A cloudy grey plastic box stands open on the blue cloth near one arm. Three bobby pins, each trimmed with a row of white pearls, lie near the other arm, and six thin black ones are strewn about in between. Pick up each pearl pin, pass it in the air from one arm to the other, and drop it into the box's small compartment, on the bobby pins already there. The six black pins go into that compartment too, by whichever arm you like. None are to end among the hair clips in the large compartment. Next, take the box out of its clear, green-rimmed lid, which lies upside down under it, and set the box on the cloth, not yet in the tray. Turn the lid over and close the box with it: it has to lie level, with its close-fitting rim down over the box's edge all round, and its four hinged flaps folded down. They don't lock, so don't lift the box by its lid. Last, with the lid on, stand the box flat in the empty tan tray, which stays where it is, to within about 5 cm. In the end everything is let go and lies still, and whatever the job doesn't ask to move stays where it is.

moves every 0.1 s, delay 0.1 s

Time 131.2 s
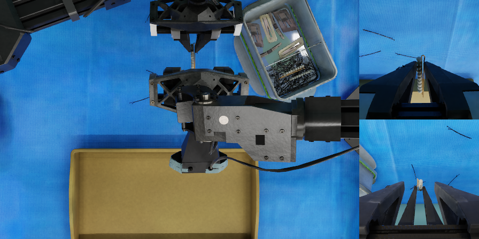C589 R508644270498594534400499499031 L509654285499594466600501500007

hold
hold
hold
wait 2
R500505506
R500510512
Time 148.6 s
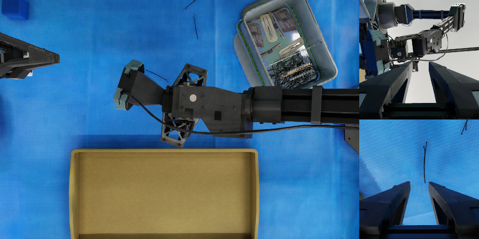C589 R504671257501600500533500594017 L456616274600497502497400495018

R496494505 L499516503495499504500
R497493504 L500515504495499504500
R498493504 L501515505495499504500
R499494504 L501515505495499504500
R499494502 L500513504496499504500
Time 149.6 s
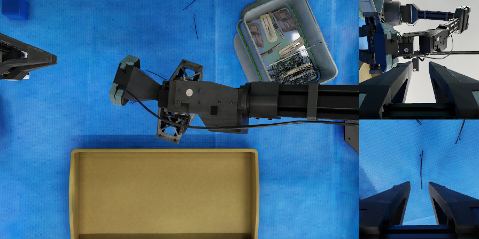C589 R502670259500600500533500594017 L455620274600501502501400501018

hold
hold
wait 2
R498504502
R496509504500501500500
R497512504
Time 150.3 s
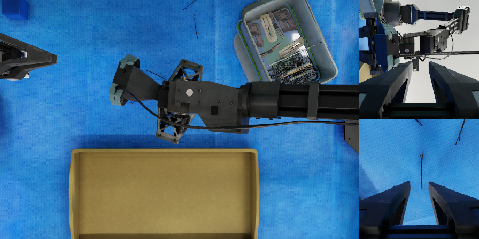C589 R501670259499600500533500594017 L455620275600500502500400500018

R499515503
R502517501
R503516500
R503514500
R504515500
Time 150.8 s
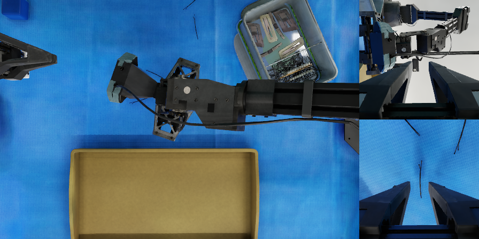C589 R500672260497600500533501594017 L455620275600500502500400500018

R504515500
R505516500
R505514499
R505513500
R506511500
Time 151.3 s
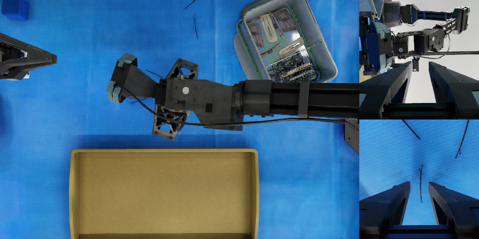C589 R499673260497600500533501594017 L455620275600500502500400500018

R505511500
R506511500
R506511499
R505508500
R504506500
R503504500
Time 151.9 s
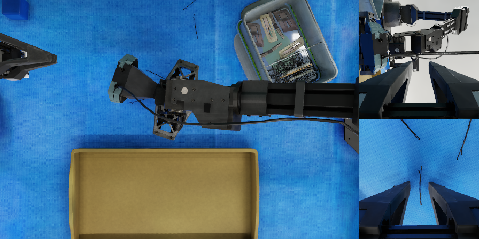C589 R500676260499600500533500594017 L455620275600500502500400500018

R503502500
R502501500
hold
R502501500500500500482
R502501500500500500482
R501501497500500500493
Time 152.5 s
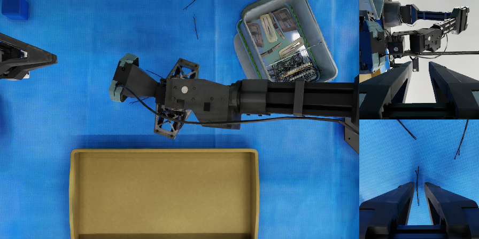C589 R501676261499600500534500594004 L455620275600500502500400500018

R500501496
R501501496
R501501496
R501501496
R501501496
R501501496
R501501496
R501501496
R501501496
R501501496
R500500496
R505488497500497500499
R509474498500495501499
R529463501500489501499
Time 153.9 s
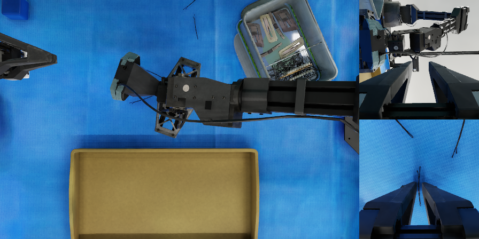C589 R502675261500600500533500594001 L455620275600500502500400500018

R544455505500483503499
R557458510500481502499
R562463512500482502499
R564467512501483503499
R565470510501484504499
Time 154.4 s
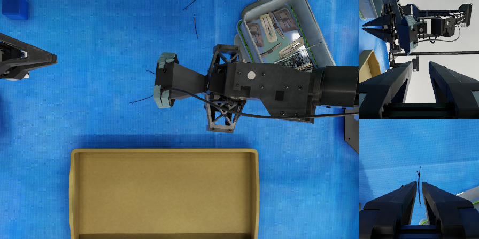C589 R524660265499600501506499600001 L455620275600500502500400500018

R566475514502486505499
R567480517502489505499
R565492522501493502499
R564503524501496500499
R547520517499497496499
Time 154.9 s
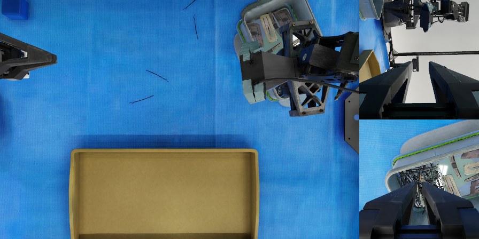C589 R553651273493600503487496599001 L455620275600500502500400500018

R529532510497498494499
R512532503497498495499
R505528500498499497499
R502517499
R501509498
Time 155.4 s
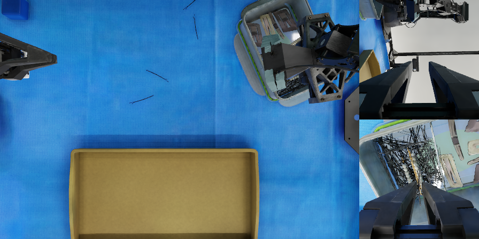C589 R563661277497600502484498599001 L455620275600500502500400500018

R501504498
R501504498
R501504498
R501504498
R500502499
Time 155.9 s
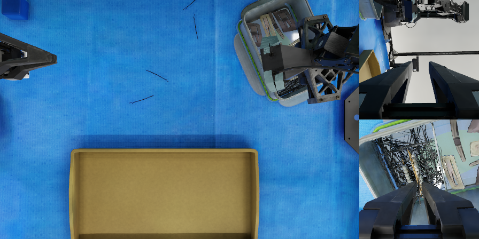C589 R563662277498600502484498599001 L455620275600500502500400500018

hold
hold
hold
hold
R499500500500500500517
R499500500500500500517
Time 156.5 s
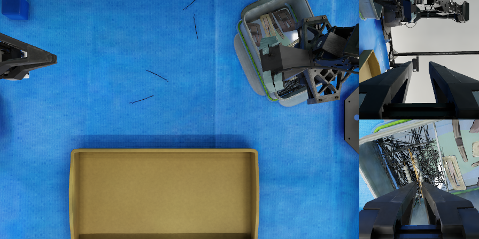C589 R563663277499600501484499599003 L455620275600500502500400500018

R500500500500500500512
hold
hold
hold
hold
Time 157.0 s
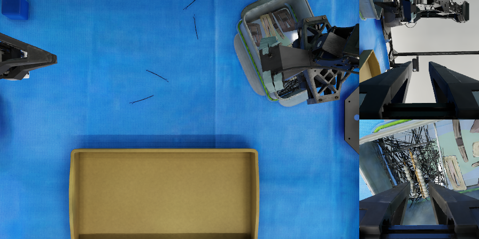C589 R563663277499600501484499599016 L455620275600500502500400500018

R498486501501498501500
R497472501501496502500
R478463512504479506500
R459462521506464508500
R444475529505456505505
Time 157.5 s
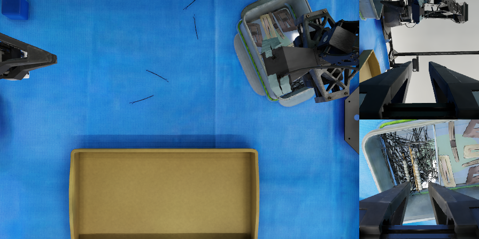C589 R560655279496600502467496594016 L455620275600500502500400500018

R438489532504455501505
R437502532503456498500
R437509532502456498500
R441519530501456497500
R445526528500457496500
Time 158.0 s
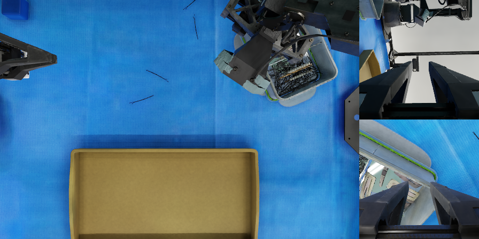C589 R534654291494600502413494548021 L455620275600500502500400500018

R448531527500458497500
R449532526500458498500
R459525521500469499500
R468517517500481500500
R481505510501491501500
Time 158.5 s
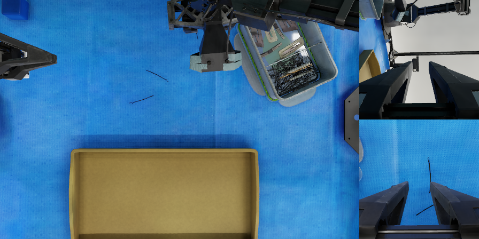C589 R514670301499600499401499490021 L455620275600500502500400500018

R490497506501497502500
R495492504
R496491503
R497492503
R496492503
R497492503
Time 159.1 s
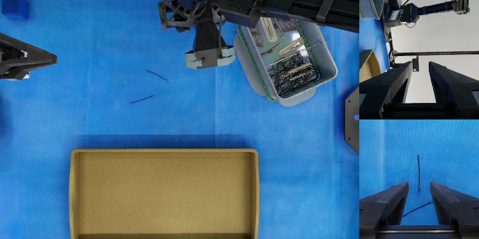C589 R511672302499600499401499485021 L455620275600500502500400500018

R498493502
R499494501
R499494501
R499496501
R499497501
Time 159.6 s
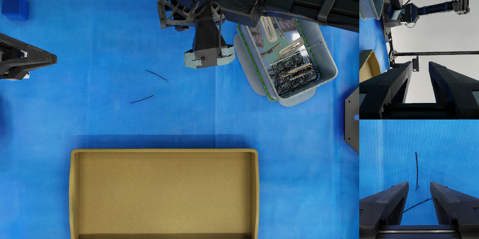C589 R510670302498600500401498485021 L455620275600500502500400500018

hold
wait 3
R502505498
R504510496
R505514496
R505516496
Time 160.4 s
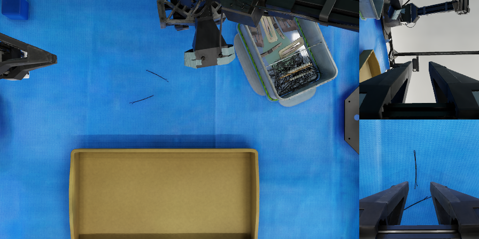C589 R510671303497600500401497485021 L455620275600500502500400500018

R504515496
R505515497
R506517496499501497500
R506519495499501497500
R507517495498501497500
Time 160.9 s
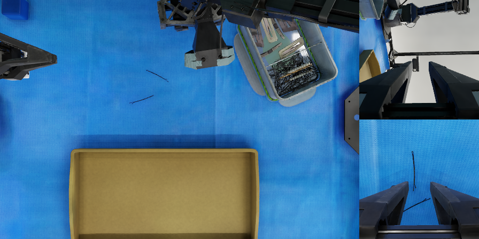C589 R510672303495600502401495485021 L455620275600500502500400500018

R507515495498500497500
R506513495498500497500
R506513495498500497500
R506513495498500497500
R506513495498500497500
R505509497
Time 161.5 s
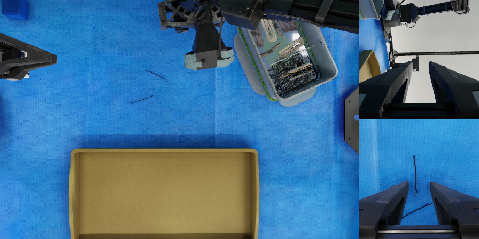C589 R510675303496600501401496485021 L455620275600500502500400500018

R503505497
R501503498
hold
hold
hold
R500501499500500499479
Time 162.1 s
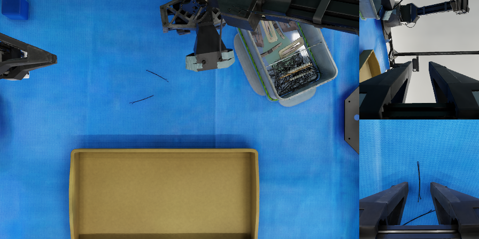C589 R511676302497600500401497485021 L455620275600500502500400500018

R500501500500500499478
R499501500500500500490
R498501499
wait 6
R502488497501503501499
R505474493501505502499
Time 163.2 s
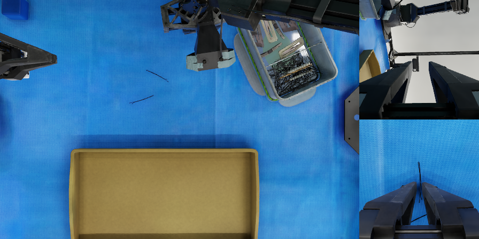C589 R512676302498600500401498486001 L455620275600500502500400500018

R520464476501512501499
R531456462501518501499
R539459451501520501499
R543464448501519501499
R545467448501518502499
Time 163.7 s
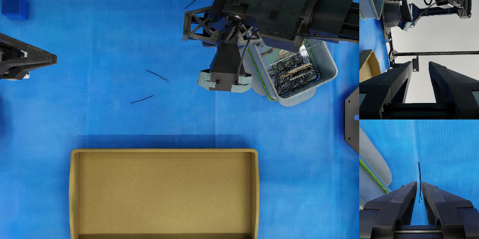C589 R524664289499600500401499511001 L455620275600500502500400500018

R546469448501517504499
R553472459501521505499
R560476470501525506499
R564489493500535504499
R565500511499543501499
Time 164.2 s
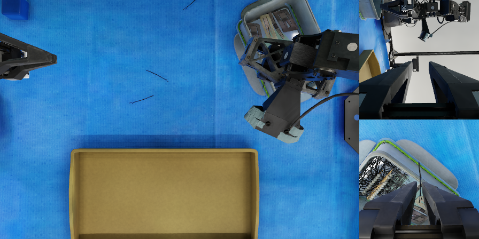C589 R547652271493600502411493545001 L455620275600500502500400500018

R548518517498536497499
R532531513497525494499
R515532505498511495499
R507527502499504497499
R502516501
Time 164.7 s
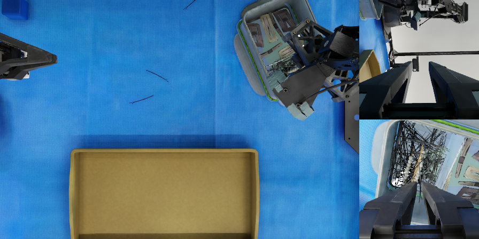C589 R563660276497600501436497577001 L455620275600500502500400500018

R502508501
R502504501
R502503501
R502503501
R502502501
